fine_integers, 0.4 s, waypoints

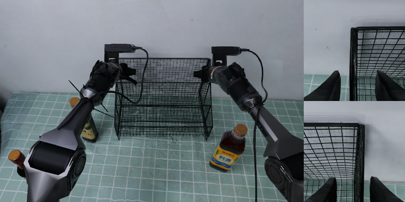R 579 -128 223, 72 3 -69, 4 -100 0, 31. L 574 210 226, 73 5 -68, 4 -100 -2, 31. Camera 4 59 794, 61 3 -79, 4 -100 0
57925,-12771,22257,-28749,-598,-12349,3063,57365,20955,22637,-28458,-492,-12387,3081

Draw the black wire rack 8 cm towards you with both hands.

59610,-13180,20953,-28747,-580,-12282,3034,58961,21485,21343,-28535,-541,-12296,2944
